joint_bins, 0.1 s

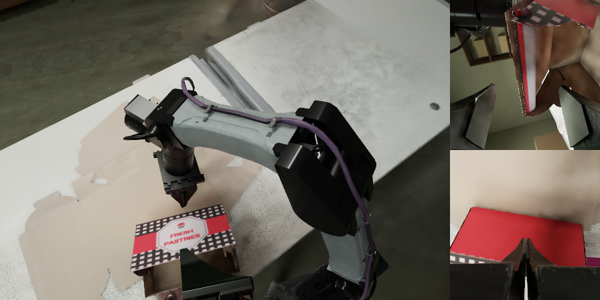R joints 25 118 92 -62 -11 40, 312 -27 75, -5 19 -98, -26 -95 -17, 0. L joints -88 65 20 11 -64 63, 173 20 163, 91 -34 -24, -20 15 -97, 78. Camera 99 -1 685, 39 -25 -89, -54 -84 0

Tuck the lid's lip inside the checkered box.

128 129 128 129 129 128 0 136 132 129 136 135 132 228
